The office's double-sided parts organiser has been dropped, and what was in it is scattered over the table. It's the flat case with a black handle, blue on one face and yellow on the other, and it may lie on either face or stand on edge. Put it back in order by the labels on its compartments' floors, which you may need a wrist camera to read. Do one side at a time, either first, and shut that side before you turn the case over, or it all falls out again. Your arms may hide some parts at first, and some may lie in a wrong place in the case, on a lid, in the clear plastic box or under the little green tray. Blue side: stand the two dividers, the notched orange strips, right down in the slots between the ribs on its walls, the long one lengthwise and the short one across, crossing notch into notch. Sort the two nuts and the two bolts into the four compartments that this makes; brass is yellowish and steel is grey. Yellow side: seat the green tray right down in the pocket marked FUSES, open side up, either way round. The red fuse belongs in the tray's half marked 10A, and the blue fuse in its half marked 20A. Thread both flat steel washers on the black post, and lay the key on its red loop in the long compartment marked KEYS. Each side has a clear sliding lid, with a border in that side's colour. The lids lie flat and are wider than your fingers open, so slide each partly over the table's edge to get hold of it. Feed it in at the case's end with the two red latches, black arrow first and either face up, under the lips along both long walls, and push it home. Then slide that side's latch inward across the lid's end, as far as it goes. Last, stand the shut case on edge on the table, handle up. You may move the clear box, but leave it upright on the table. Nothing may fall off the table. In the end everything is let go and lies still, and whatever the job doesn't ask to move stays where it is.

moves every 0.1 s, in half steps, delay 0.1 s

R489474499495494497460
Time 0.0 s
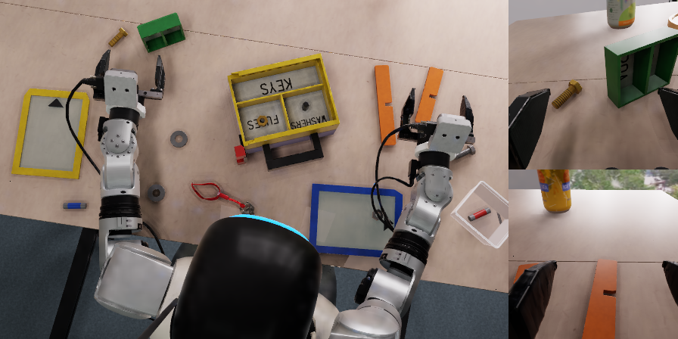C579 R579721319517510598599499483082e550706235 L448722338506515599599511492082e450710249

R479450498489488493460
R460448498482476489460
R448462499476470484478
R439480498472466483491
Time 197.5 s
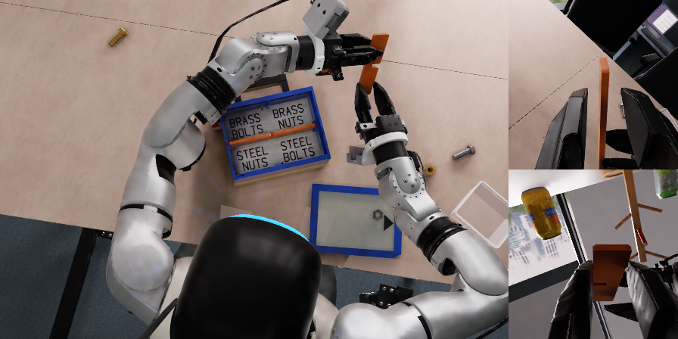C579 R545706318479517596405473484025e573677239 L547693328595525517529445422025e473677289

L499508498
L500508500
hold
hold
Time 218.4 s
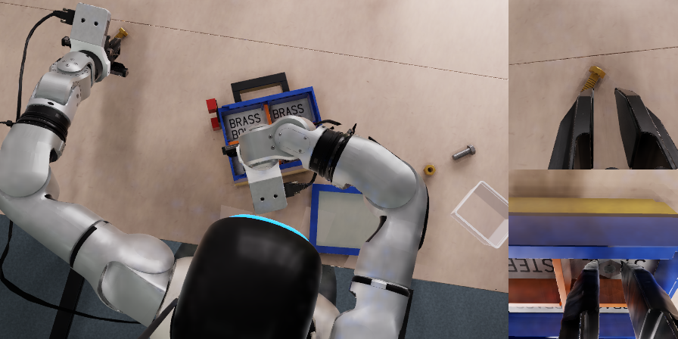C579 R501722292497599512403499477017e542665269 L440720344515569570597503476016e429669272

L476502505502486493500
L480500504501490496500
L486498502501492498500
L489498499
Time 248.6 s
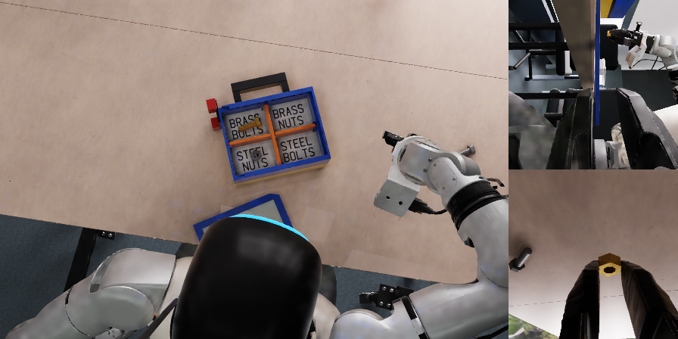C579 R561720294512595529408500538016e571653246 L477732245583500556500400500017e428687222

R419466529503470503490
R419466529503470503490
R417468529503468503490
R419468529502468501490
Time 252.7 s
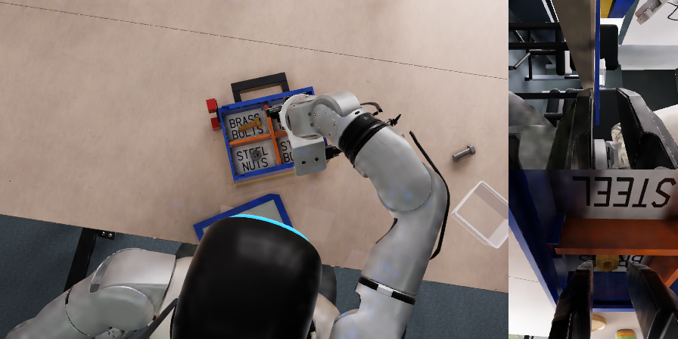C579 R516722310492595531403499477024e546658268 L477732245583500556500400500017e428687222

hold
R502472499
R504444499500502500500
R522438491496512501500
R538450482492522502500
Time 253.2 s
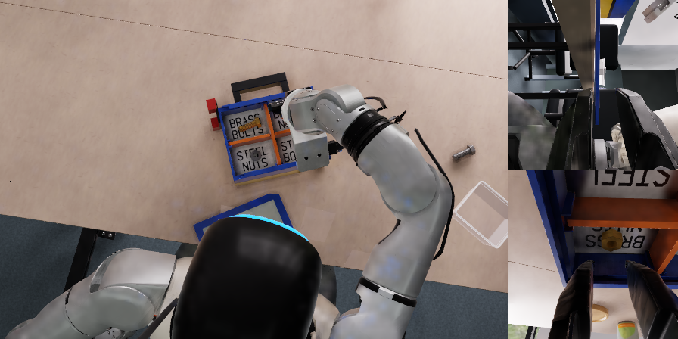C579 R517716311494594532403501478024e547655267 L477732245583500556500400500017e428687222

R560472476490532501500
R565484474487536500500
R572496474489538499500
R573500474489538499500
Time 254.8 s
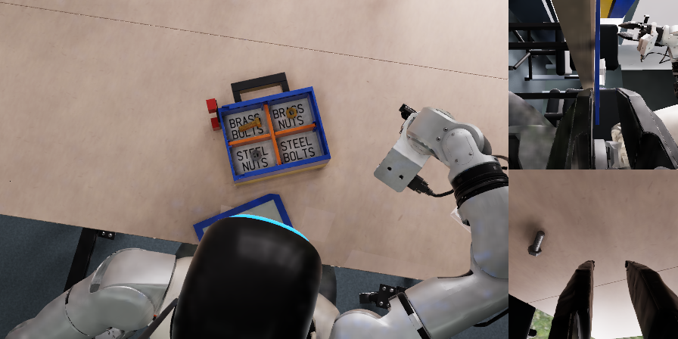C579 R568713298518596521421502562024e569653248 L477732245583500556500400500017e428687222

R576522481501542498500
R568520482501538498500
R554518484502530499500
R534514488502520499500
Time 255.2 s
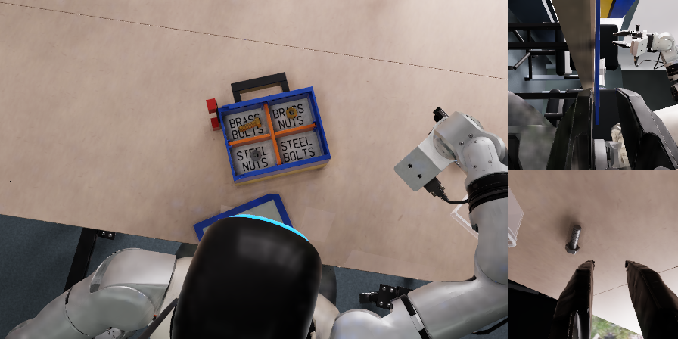C579 R580716296525595518437502577024e571655246 L477732245583500556500400500017e428687222

R529512487500518500500
R528514487500516500500
R529514487500516500500
R524514489500514500500
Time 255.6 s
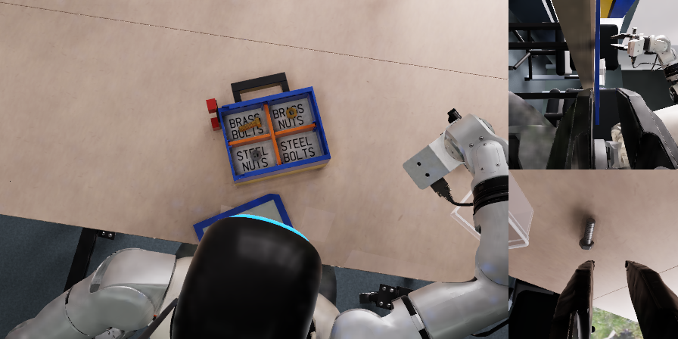C579 R584717295527595517444501583024e571656246 L477732245583500556500400500017e428687222

R524512489500514500500
R521512487498514501500
R521512487498514501500
R519512488498512499500
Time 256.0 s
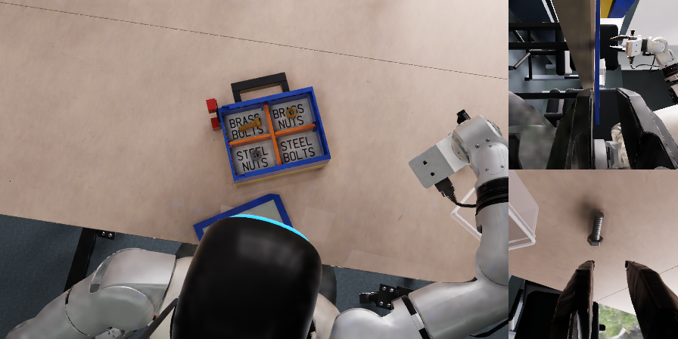C579 R588717295529594517450500586024e572657245 L477732245583500556500400500017e428687222

R512512490498508501500
R506510492
R503510491
R503510491
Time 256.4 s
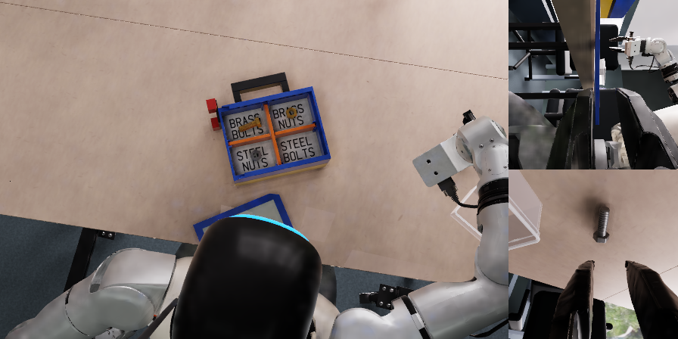C579 R590718294530594516453500588024e572657245 L477732245583500556500400500017e428687222

R502510491
R502510491
R502508493
R503504497
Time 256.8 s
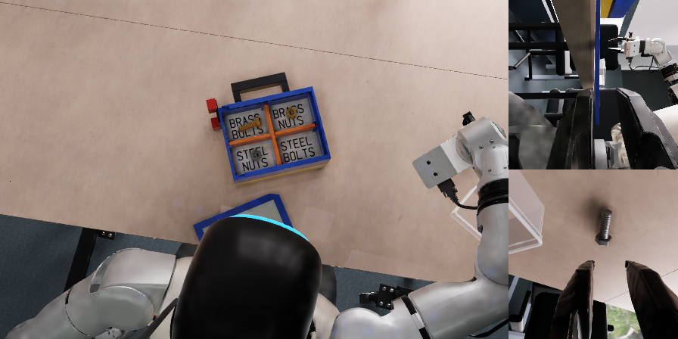C579 R590718293529594515453501588024e572657245 L477732245583500556500400500017e428687222

hold
hold
hold
hold
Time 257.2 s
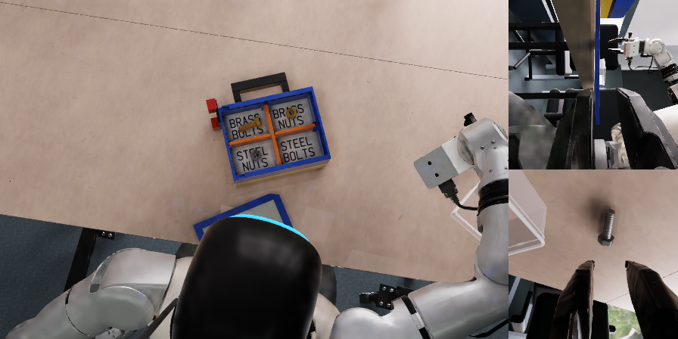C579 R590719293529594515454501589024e572658245 L477732245583500556500400500017e428687222

R498522501500500500510
R500540500500502500510
R502534501499502498506
R507526504
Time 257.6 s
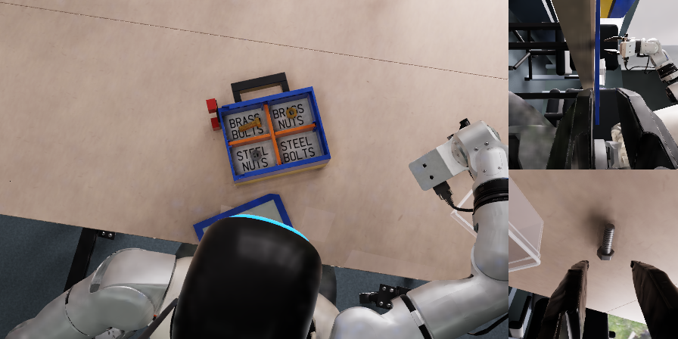C579 R589723293528595514454501589033e571660246 L477732245583500556500400500017e428687222

R509524503
R509526502501502498500
R511518501
R509514502
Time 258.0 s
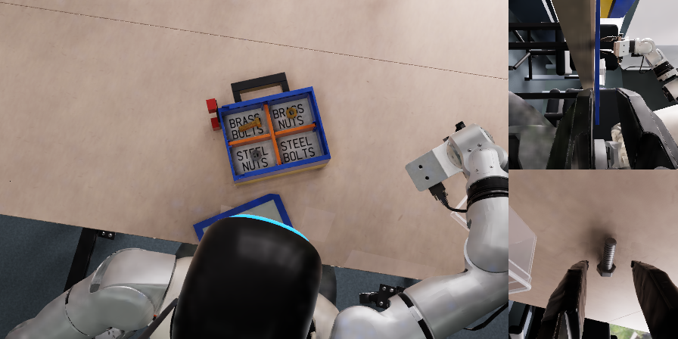C579 R589728293528595513455501589034e571662248 L477732245583500556500400500017e428687222

R509514502
R509514502
R509514502
R509514502
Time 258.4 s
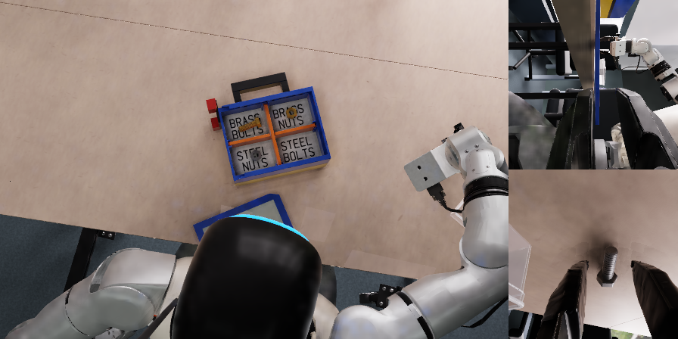C579 R590731293528595514455500589034e570664249 L477732245583500556500400500017e428687222

R508510500
R508504500
R506500500
R506498498
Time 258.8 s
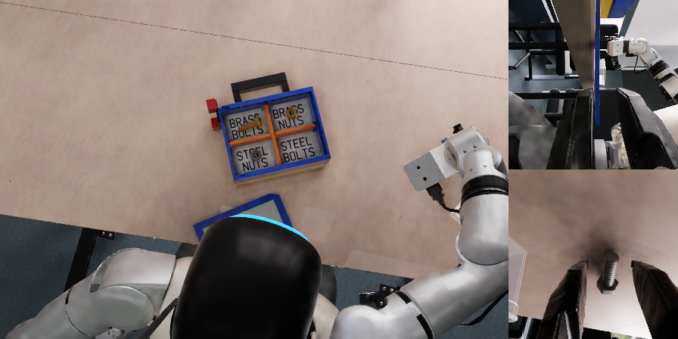C579 R590733294528595514455500590034e570665249 L477732245583500556500400500017e428687222

R506500498
R506500498
R504498499
R502498499
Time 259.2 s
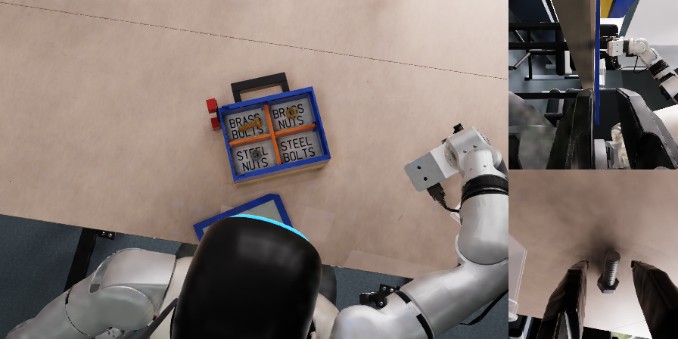C579 R590733294529595514455500589034e570666250 L477732245583500556500400500017e428687222

hold
R500500500499500498467
R500498500499500498467
R500498500500500500480
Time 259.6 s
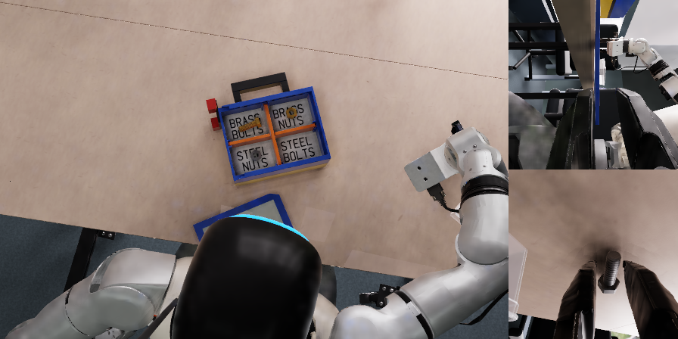C579 R591733294529595514455501589015e570666250 L477732245583500556500400500017e428687222

R500498500500500500492
R500498500500500500492
R500500500500500500492
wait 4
R490474501501502502492
R480448502
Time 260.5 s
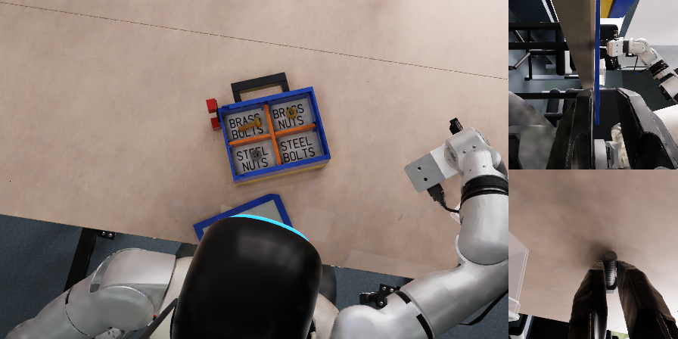C579 R591732293530595513455501589010e570665249 L477732245583500556500400500017e428687222

R453446504500502508492
R426462506500502515492
R412476506499504517492
R412476508499506517492
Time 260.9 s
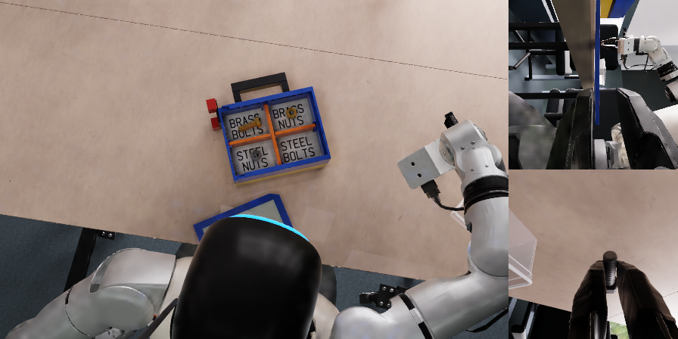C579 R584724293527596512456501590010e571660247 L477732245583500556500400500017e428687222

R412476508499504517492
R411476508499502517492
R407476509499502517492
R407474511501502516492
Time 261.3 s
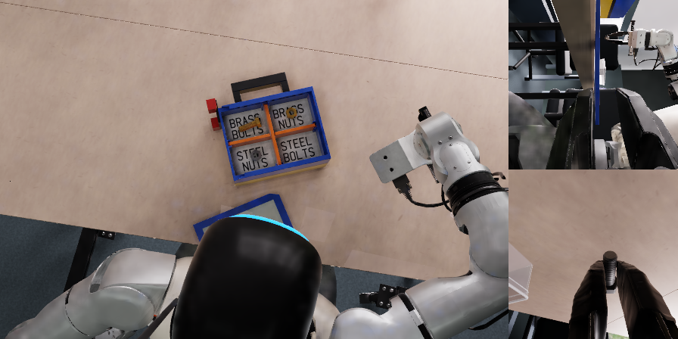C579 R570721294519598510458499591010e570657248 L477732245583500556500400500017e428687222

R409472511501500516492
R411472510499500517492
R411472510499500517492
R411472510499500517492
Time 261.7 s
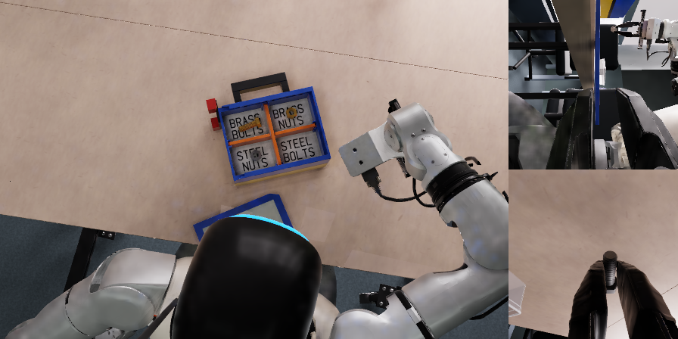C579 R556716295512599508459497591010e568656251 L477732245583500556500400500017e428687222

R411472508498500515492
R410472506498500513492
R409474504497500509492
R411474504496502507492
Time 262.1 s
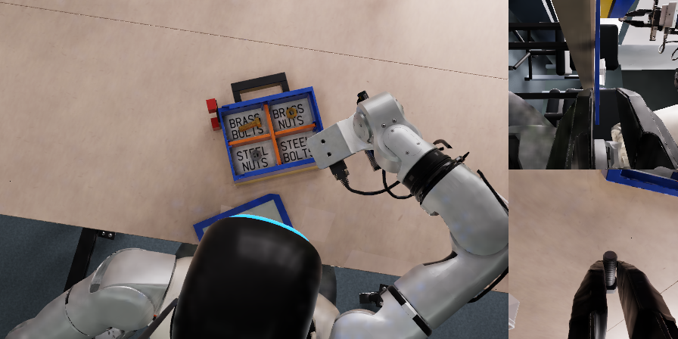C579 R542712296506600507459496591010e563655256 L477732245583500556500400500017e428687222

R411476502494502506492
R412476499494502506492
R415478501493504504492
R416476500494506502492
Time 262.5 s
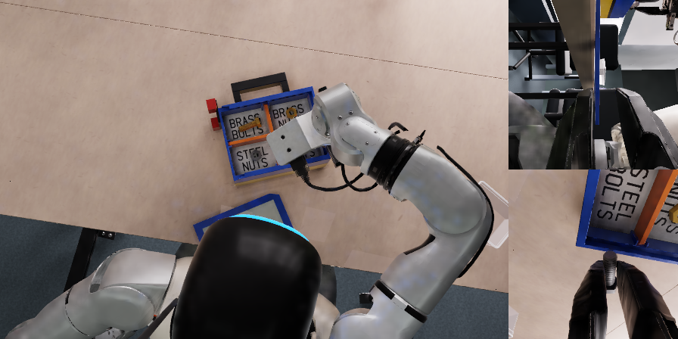C579 R527709296504600502458500591010e556653262 L477732245583500556500400500017e428687222

R444484500497504503492
R473512502
R494534502
R492546502
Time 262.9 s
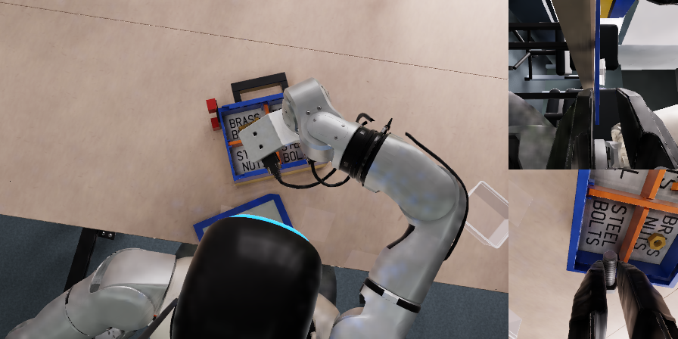C579 R519709296504600499460502592010e549653266 L477732245583500556500400500017e428687222

R495530504e493508504
R495524504e493504504
R496524501
R494526500
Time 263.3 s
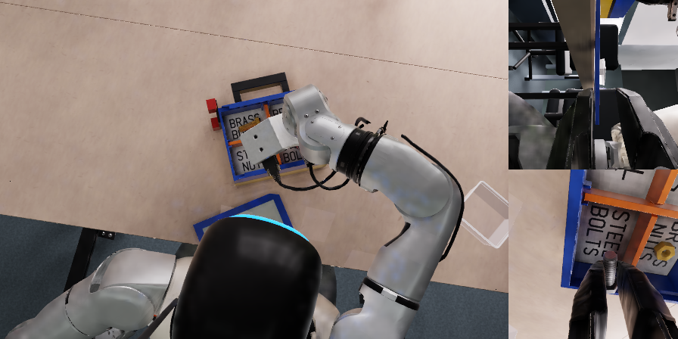C579 R520714296504600500461501592010e549656267 L477732245583500556500400500017e428687222

R494524500
R494520500
R494518500
R494518502
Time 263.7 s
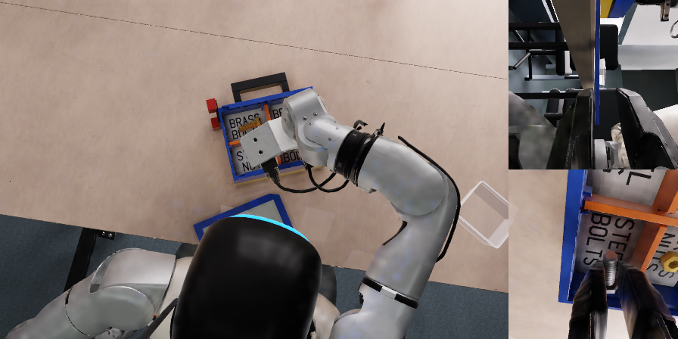C579 R520718296504600499461502592010e548658267 L477732245583500556500400500017e428687222

R494518502
R494512502
R494506502
R494502502
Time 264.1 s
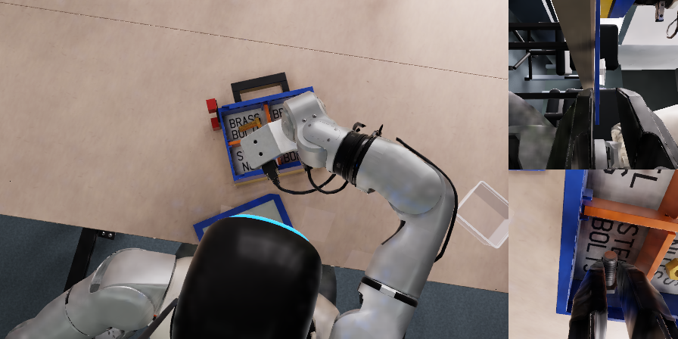C579 R520721296504600499461502592010e548659267 L477732245583500556500400500017e428687222

R494502502
R492502502
R494502502
R494500502
R496498501
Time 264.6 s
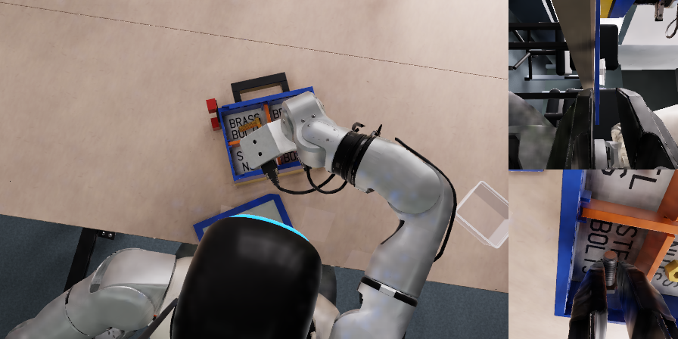C579 R519721296504600500461502592010e548659267 L477732245583500556500400500017e428687222

R496498501
hold
hold
hold
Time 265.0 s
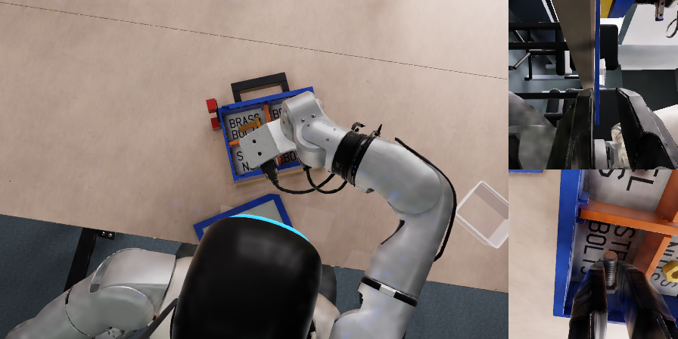C579 R519721296503600500460501592010e548659267 L477732245583500556500400500017e428687222

L513502509500500500509
L523504514500500500509
L528506517500500500506
L524504511
L519502509
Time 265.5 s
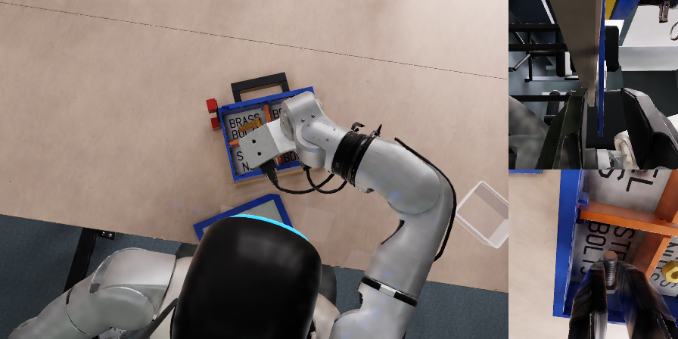C579 R519721296503600500460501592010e548659267 L480733248582500557500400500025e429689222

L519500507e507502489
L519498509e509502487
L516498512
L514498512
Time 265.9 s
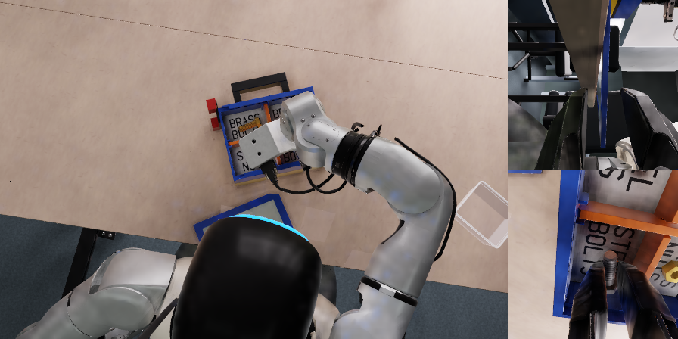C579 R519721296503600500460501592010e548659267 L483733249582500557500400501025e430690221

L513500509
L508498506
L505498503
hold
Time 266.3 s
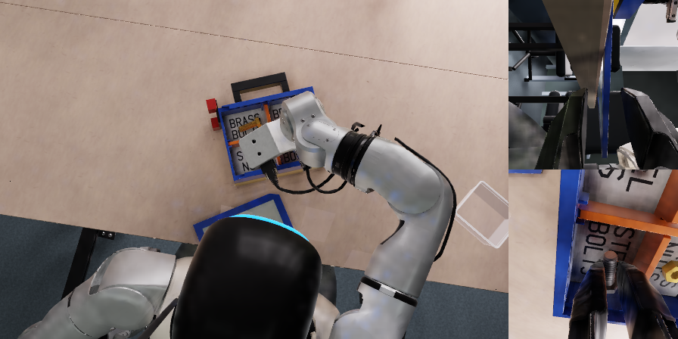C579 R519721296503600500460501592010e548659267 L485733250583500556500400501025e431690221

hold
L502498501500500500475
L501500502500500500475
L501500502500500500487
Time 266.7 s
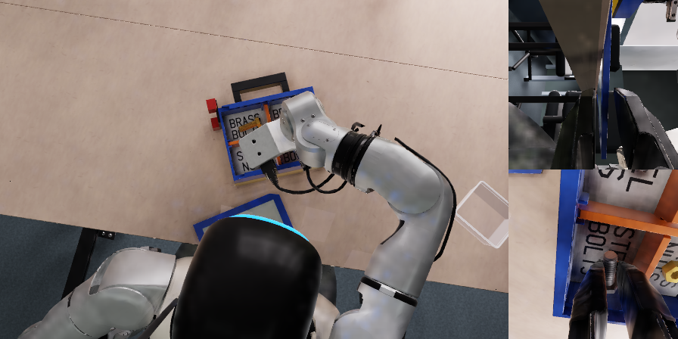C579 R519721296503600500460501592010e548659267 L485733250583500556500400501009e431690221

hold
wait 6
R500500500500500500514 L496472501
R500500500500500500508 L494446502502502501497
R500474500500500500505 L484426509509508502497
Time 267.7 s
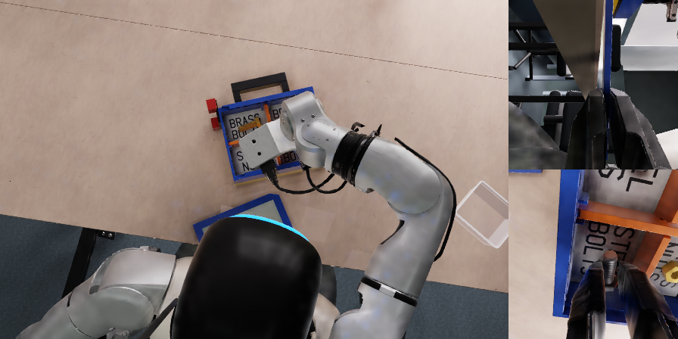C579 R519721296503600500460501592015e548659267 L484731250583502556501400502004e429688221

R500448500 L479418519515510500497
R505438503502502508500 L468424524517514501497
R509444503503504518500 L461428529519512501497
R516466512507504529500 L456438541520512496497e477448534
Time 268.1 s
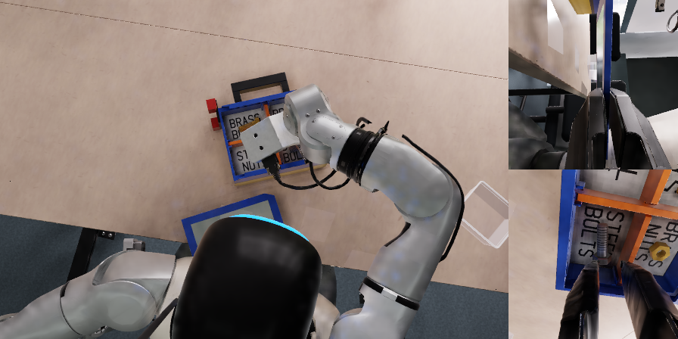C579 R520714297501600502462498592017e550656266 L479720251587503548505400496004e422677225

R518480518510504534500 L454446549519510492497e483460534
R518492519512504540500 L451462561514510490497
R519494521512504540500 L450472563511508486497
R520492523515504542500 L447484568507504488497
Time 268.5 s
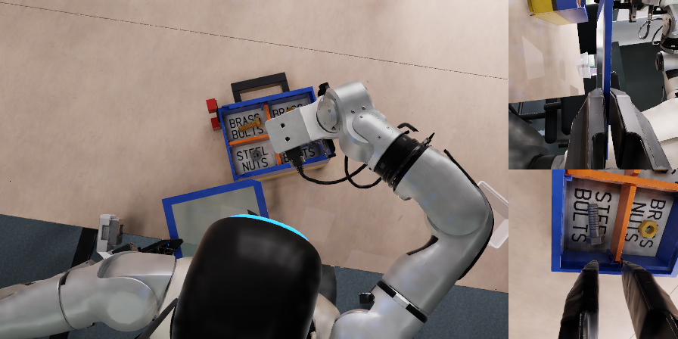C579 R525711300482598508467487594017e559657261 L472713258591497541502401488004e419670231

R518490526515504542500 L448486570503502489497
R520488525515504543500 L449492572498502494497e500514521
R519486528515504543500 L449492572494500495497e501516516
R512486519511502530500 L465492550
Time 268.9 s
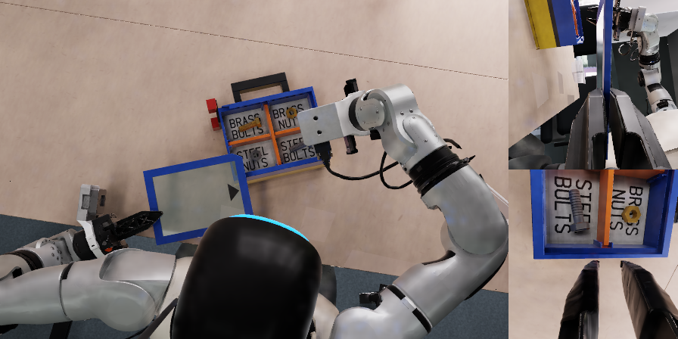C579 R529711304460590516476473593017e565661256 L463712269592493539497401488004e418671238

R502484512507500517500 L470492545494500502497
R495488506504500507500 L472492546495498504497
R496492501 L468492552494496506497e500506515
R498494501 L477490540e501512498
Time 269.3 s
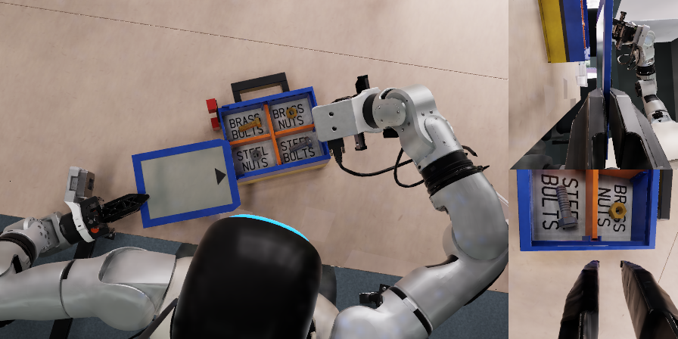C579 R530710306453586519479468592017e566663254 L459713275592498539499400495004e419673240

R498494499 L481490535499496502497
R496496499 L485492532499498504497
R498498499 L483490534
L483488534501496502497e503512503
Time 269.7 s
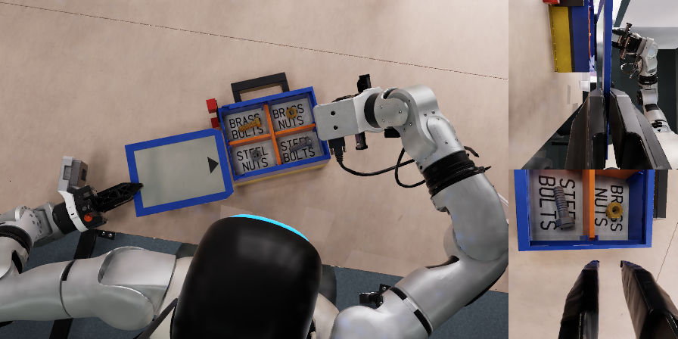C579 R530710306452585520480467592017e567663254 L456714279592502540502400500004e419674241

L485488532501496502497e502516499
L486488529
L486488529503498503497
L486486529502498501497
